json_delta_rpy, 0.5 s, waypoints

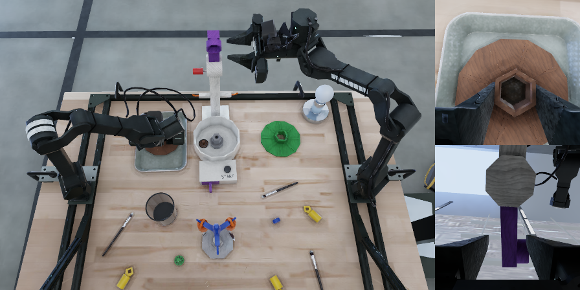R 292 -28 369, -3 100 0, -100 -3 -8, 48. L 207 216 22, 51 2 -86, 3 -100 0, 42. Camera -294 4 1020, 42 1 -91, 0 -100 -1

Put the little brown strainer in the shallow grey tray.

{"right": {"position": {"x": 0.1, "y": 0.0, "z": -0.1}, "rotation": {"roll": 0.0, "pitch": -0.1, "yaw": 0.0}, "grip": 0.61}, "left": {"position": {"x": -0.5, "y": 0.7, "z": 1.6}, "grip": 0.67}}
